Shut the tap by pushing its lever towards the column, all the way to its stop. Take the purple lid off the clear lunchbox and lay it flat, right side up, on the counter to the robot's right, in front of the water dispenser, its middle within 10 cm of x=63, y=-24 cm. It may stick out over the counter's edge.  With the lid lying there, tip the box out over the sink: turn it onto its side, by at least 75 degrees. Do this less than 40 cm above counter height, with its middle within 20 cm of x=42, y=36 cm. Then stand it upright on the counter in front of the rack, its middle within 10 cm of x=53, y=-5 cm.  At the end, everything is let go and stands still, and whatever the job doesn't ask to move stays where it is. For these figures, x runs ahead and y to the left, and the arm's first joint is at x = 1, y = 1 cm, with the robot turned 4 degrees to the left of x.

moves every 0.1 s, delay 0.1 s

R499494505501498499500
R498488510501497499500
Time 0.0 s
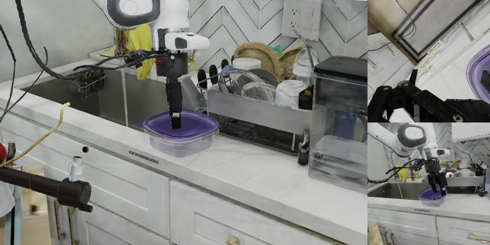C523 R495617512505597478493522597088e379510523

R496473524504492497500
R493458536506488496500
R489456544507486495491
R485459546507485495491
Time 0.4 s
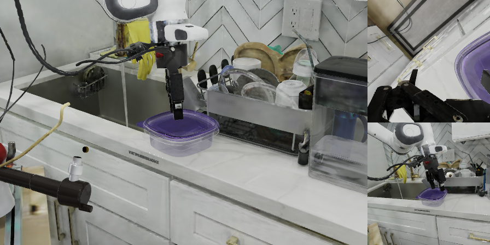C523 R496612519509598481487520597087e376510523

R482467545507485496493
R480476545508484496489
R480483545508484496489
R480486545508484496491
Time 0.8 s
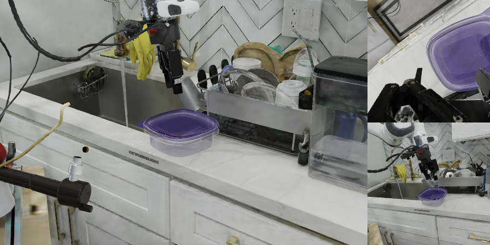C523 R494601533517598490474514596072e367510521

R484490532506488497500
R486490533506487496490
R487489536507486495490
R487488542508484494492
